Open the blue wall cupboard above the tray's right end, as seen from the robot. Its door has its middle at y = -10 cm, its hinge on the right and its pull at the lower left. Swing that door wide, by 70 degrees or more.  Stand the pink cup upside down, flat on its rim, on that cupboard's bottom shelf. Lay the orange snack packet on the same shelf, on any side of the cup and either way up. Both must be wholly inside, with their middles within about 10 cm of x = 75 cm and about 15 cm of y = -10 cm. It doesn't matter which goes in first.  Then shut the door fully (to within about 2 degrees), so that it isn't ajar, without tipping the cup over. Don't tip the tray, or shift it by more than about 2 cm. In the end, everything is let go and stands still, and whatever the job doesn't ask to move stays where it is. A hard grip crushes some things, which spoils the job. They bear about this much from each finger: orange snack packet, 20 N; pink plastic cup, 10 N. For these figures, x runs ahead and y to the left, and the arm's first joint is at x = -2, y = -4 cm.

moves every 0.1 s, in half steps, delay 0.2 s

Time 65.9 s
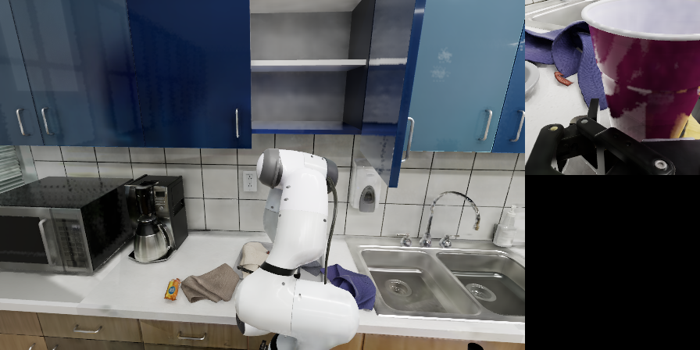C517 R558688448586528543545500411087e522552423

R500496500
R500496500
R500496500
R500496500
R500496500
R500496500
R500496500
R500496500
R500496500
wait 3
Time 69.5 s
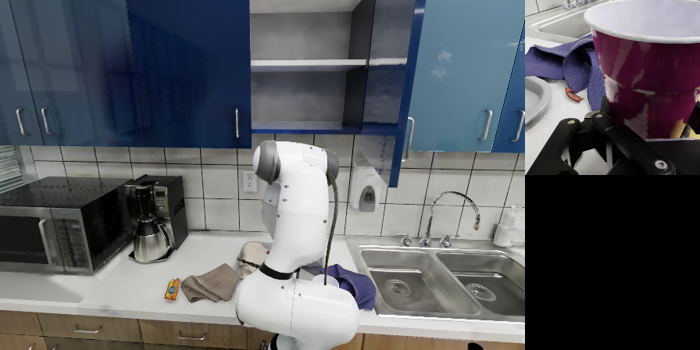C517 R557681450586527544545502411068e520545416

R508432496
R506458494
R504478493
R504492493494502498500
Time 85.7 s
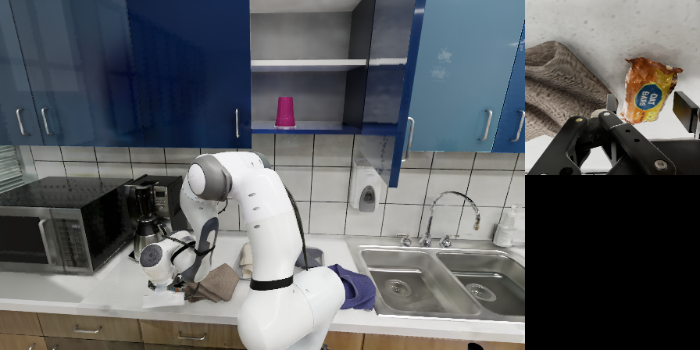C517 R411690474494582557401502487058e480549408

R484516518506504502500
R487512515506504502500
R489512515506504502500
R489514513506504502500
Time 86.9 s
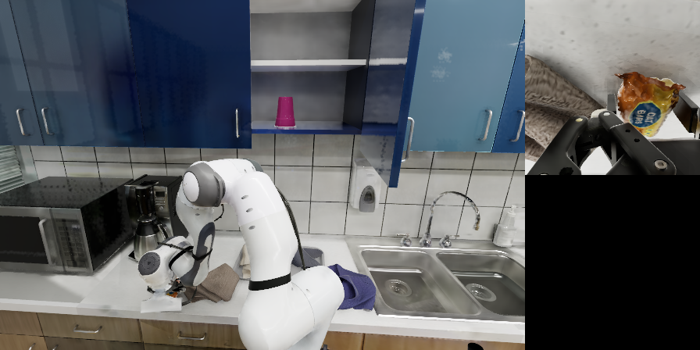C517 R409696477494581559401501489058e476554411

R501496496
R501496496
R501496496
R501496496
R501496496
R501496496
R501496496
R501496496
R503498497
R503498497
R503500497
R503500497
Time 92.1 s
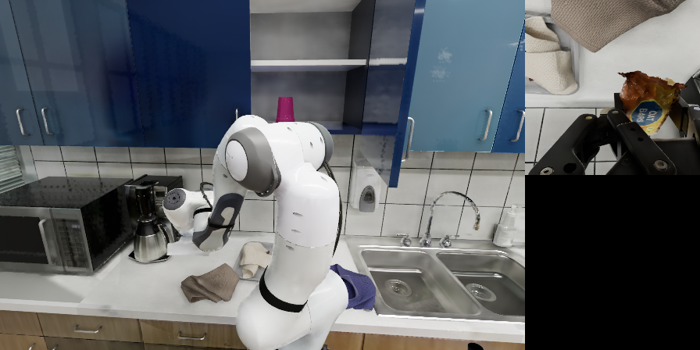C517 R444638480504577563400503504046e509528371

R642364491509514499500
R640366491509514499500
R637368492509514499500
R635368491507514498500
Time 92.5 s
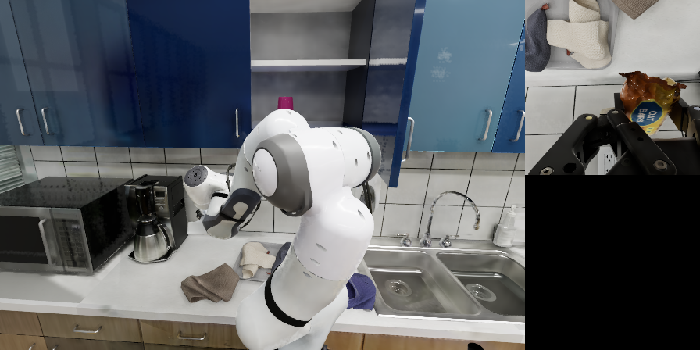C517 R462621480508575565401503510046e521528353

R631370492507514498500
R628370493506514500500e551544416
R629370498506514500500e538542428
R632366503506516500500
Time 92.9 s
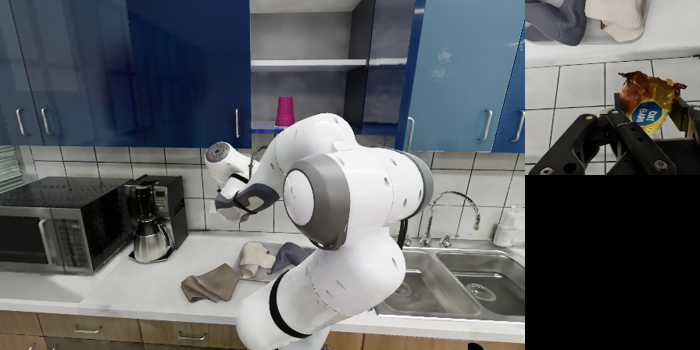C517 R485599480515572568402503518046e533534336

R634362508507516498500
R635360512507516498500
R634360514505516497500
R634360516504516499500
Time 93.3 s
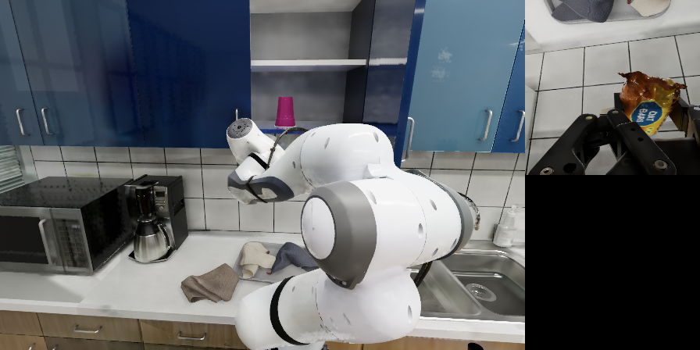C517 R504581479520569570403502525046e537540325

R627356518504516499500
R620350520504516499500
R603340525503516499500
R589330529503516499500e473460550
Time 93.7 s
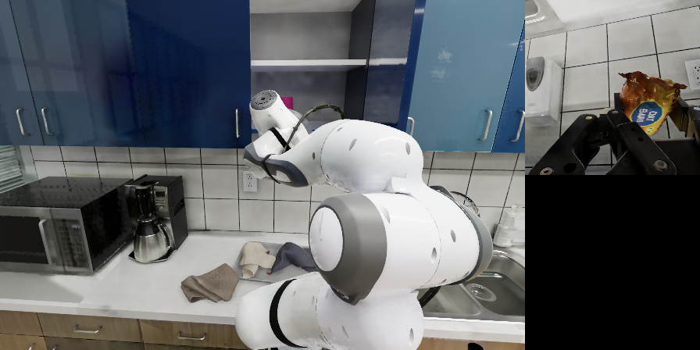C517 R521563479524566571405501531046e539543321

R566322543501514498500e463446574
R549318556501514498500
R546348593499514497500
R550378626497514497500
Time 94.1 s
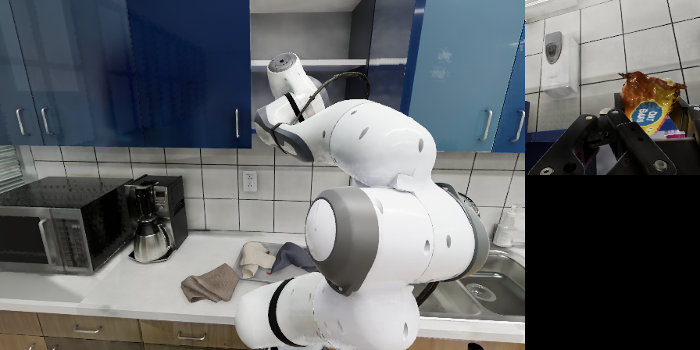C517 R536537479528563573407499537046e538541324

R559432656495512496500
R570474674495510496500
R572498681495506496500
R570508680
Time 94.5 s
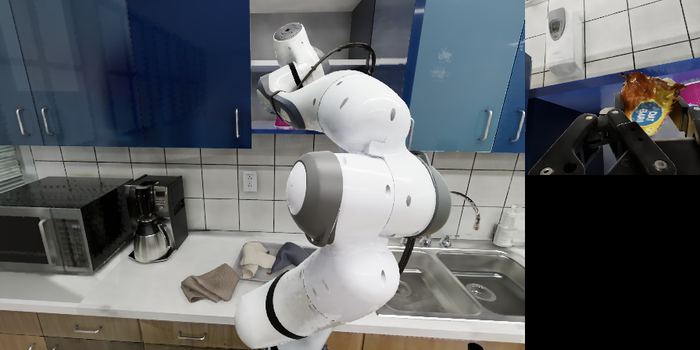C517 R541521488531562572408499540046e534535335

R567506675
R566504673
R559502662502504494500
R554504652502504492500
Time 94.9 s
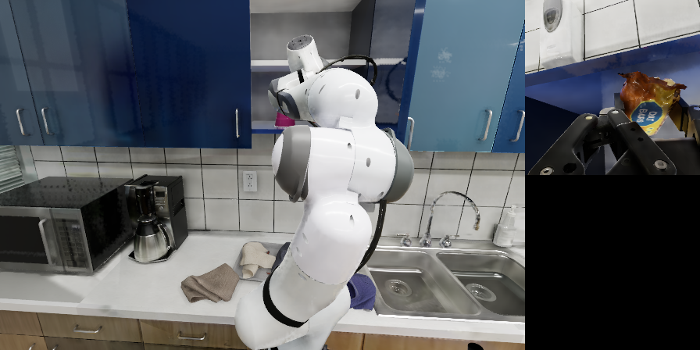C517 R553526513531564570409499541046e529529356

R539508624502504492500
R529512600501504492500
R516512573501504492500
R509510556502504492500
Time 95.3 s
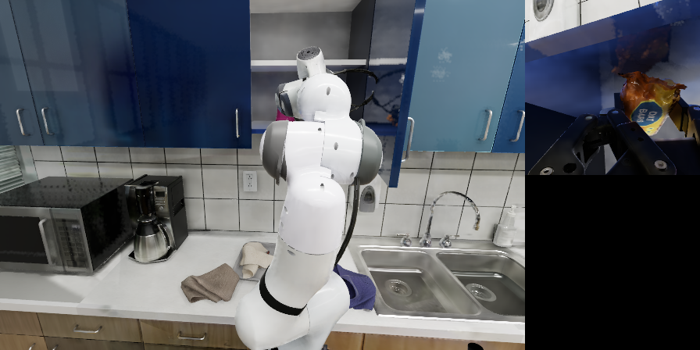C517 R561530530530565570409498541046e525528373

R506502540502502492500
R503500530502502494500
R503498524
R501498521
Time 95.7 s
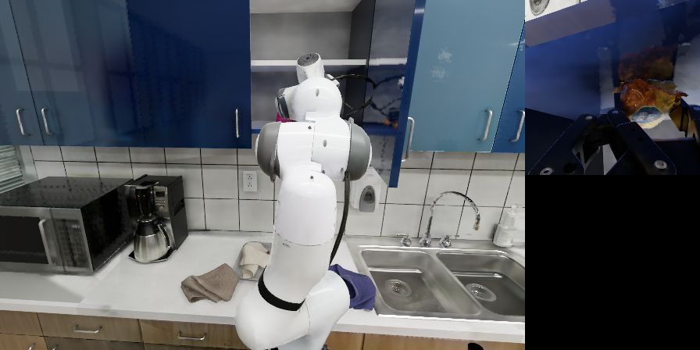C517 R562532535532564570409499542046e522528378

R501498521
R501498521
R500498521
R499496516
R497496510
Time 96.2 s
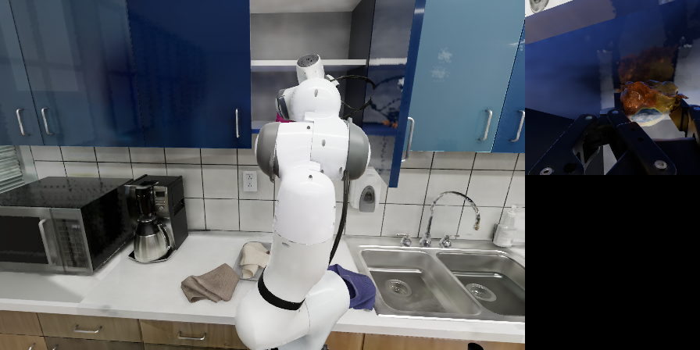C517 R563533537532563570409499542046e522528380

R499496504
R501496498
R501496496
R500496494
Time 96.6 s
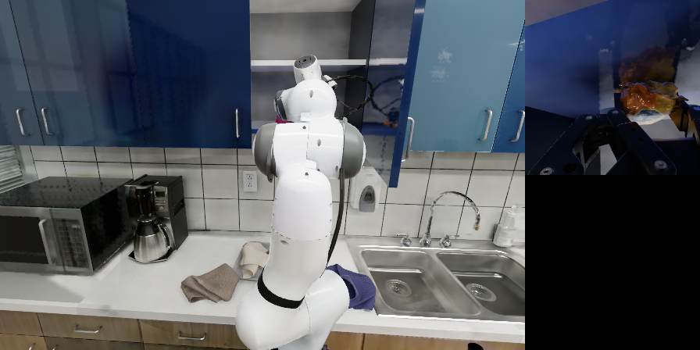C517 R562533539534563570409501542046e521529382

R499498496
R497500495
R497502495
R497502495
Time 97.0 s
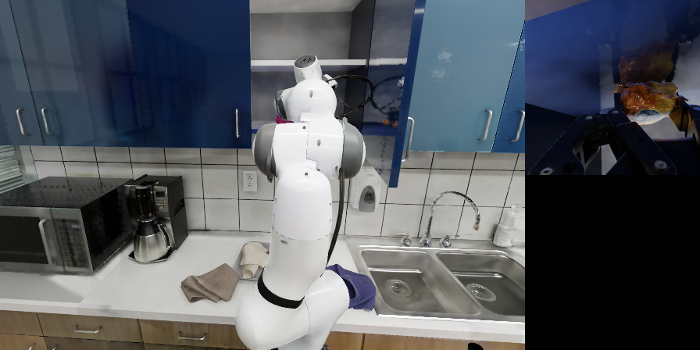C517 R563532539534562570410501543046e521529382

R497502495
R497502495
R497502495
R497504495
R497504497
R497506497
R497506497
R498504499
R498502499499500502518
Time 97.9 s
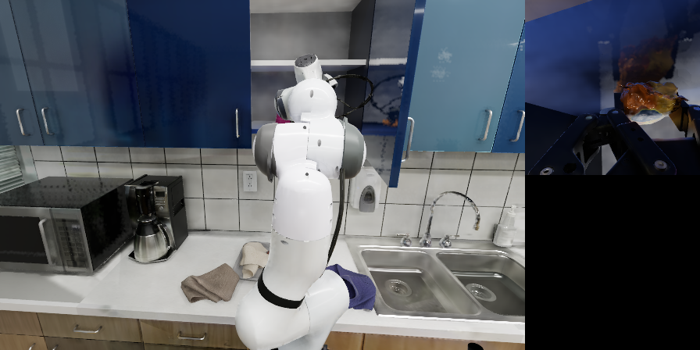C517 R563532539534562570410501543046e521529382

R498500499500500500517
R498500499500500500515
R500502500500500500507
R490484478
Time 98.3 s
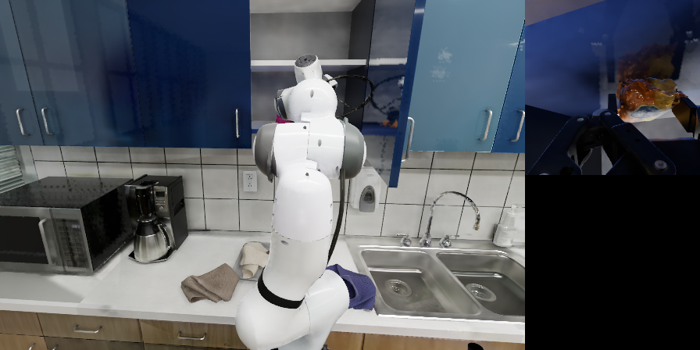C517 R562532538533563570409501543060e521529382

R483466456
R464448417
R454440384
R440444354
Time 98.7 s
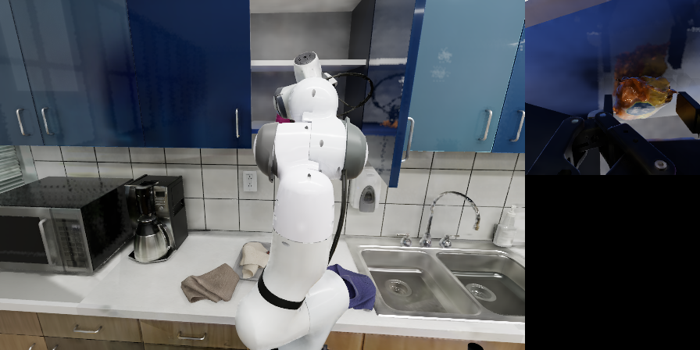C517 R560530536533563570409500542064e522528379

R434454335
R433464331
R434472334
R448480357
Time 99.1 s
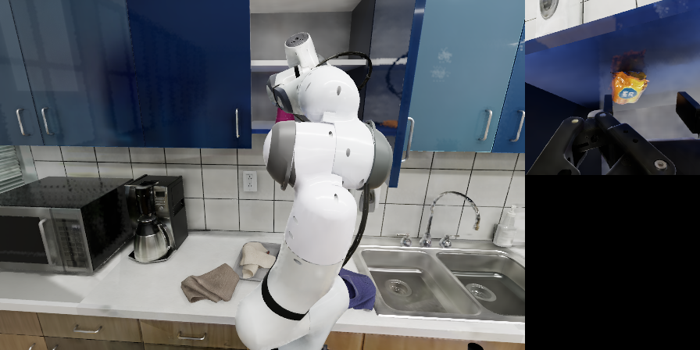C517 R551520517533564570409500542064e527528363

R459486379
R475494414501504496500
R488498441502506494500
R501502471502506494500
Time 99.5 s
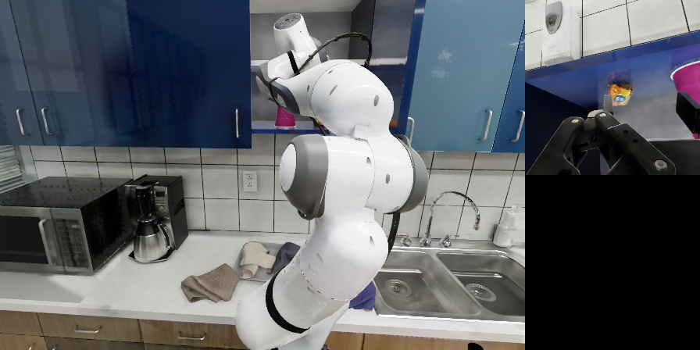C517 R541515497531564571409499541064e532531346

R509504490502506494500
R514504502501506496500
R516502507501508496500e484496503
R516500509501508496500e484494505
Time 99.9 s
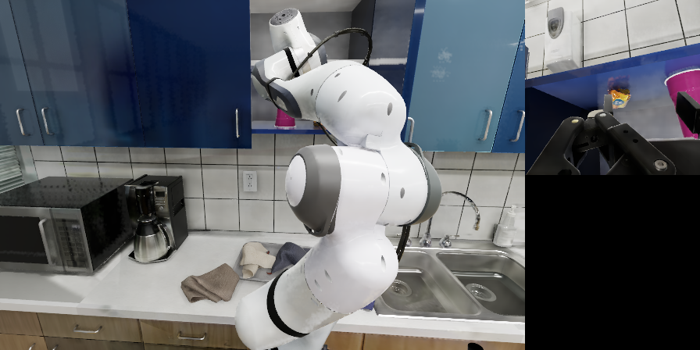C517 R538515488530564571408499540064e534533339

R514498509501506496500
R509496511501504496500
R506496513
R503494511
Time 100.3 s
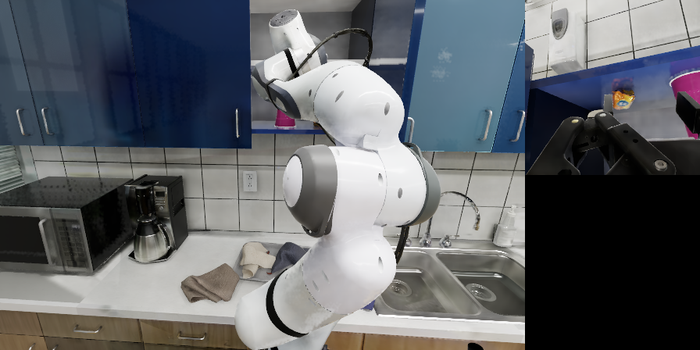C517 R539516488532564570409500541064e533533339

R501492509
R501492504
R501492503
R502494501
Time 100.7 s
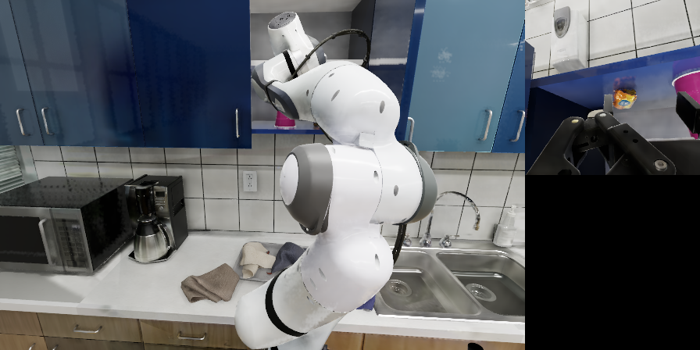C517 R540516489533563570409501542064e532532340

R500496500
hold
hold
hold
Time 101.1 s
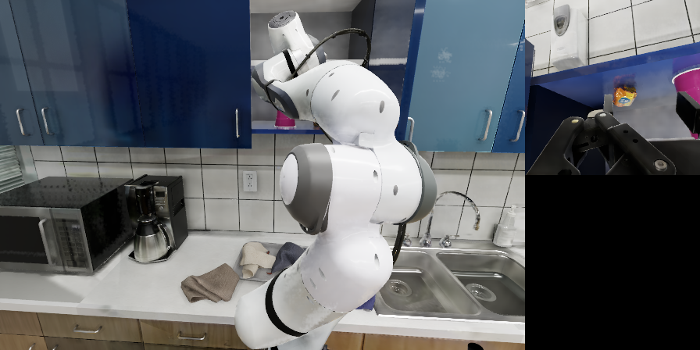C517 R540515489533563570409501542064e532532340

hold
R502498467500494500460
R505494432500488500460
R508492379498478499460
R511496331496470499460
